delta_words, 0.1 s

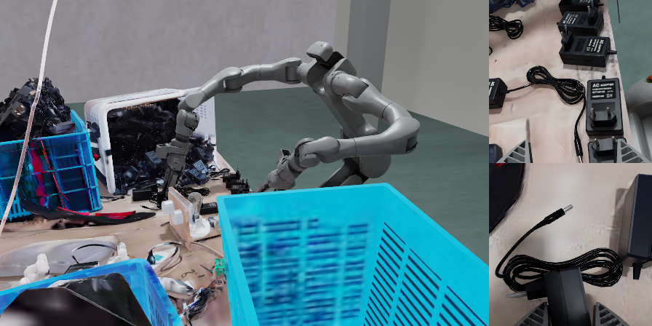R -343 795 1810, -30 94 -15, -45 0 89, 35. L 83 723 1622, -39 72 58, 92 24 32, 67. Camera 843, 0 34 94, 100 0 0

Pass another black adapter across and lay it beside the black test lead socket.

R left 10 up 35 near 6 tipaway 0 close 35 L left 16 up 5 away 10 tipnear 2 cw 2 tipleft 6 open 4
